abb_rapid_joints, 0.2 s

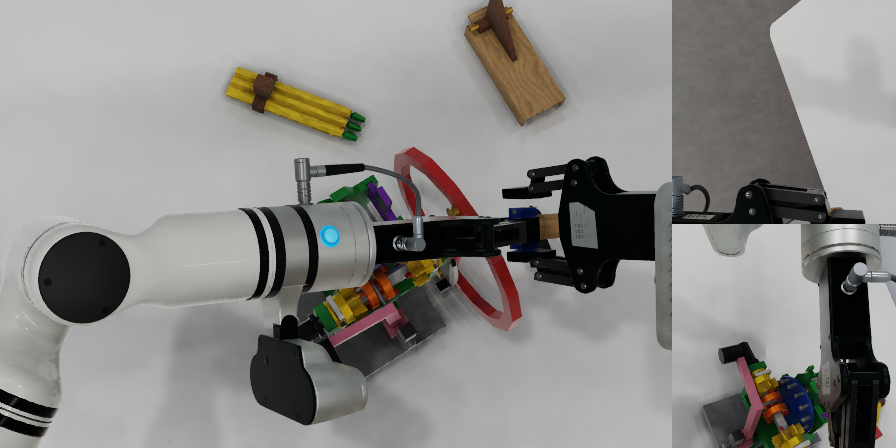R joints 49 49 -151 -110 -73 -20 121, 345 -94 232, 28 62 -73, 94 -1 35, 38. L joints -34 -110 103 79 -89 -60 -182, 344 -86 225, 10 -90 -43, 30 44 -84, 14. Camera 165 64 935, 27 -3 -96, -11 -99 0
T_ROB_R: MoveAbsJ [48.9,49.0,-150.7,-109.6,-72.9,-19.7,120.8], vmax, fine, tool0;
T_ROB_R: g_MoveTo 38.3;
T_ROB_L: MoveAbsJ [-34.2,-109.5,103.3,78.6,-88.5,-59.7,-182.5], vmax, fine, tool0;
T_ROB_L: g_MoveTo 13.5;

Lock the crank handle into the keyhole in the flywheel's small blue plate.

T_ROB_R: MoveAbsJ [26.2,63.0,-129.0,-93.3,-50.0,-38.2,80.9], vmax, fine, tool0;
T_ROB_L: MoveAbsJ [-34.2,-109.5,103.4,78.6,-88.5,-59.6,-182.5], vmax, fine, tool0;
T_ROB_L: g_MoveTo 0.0;
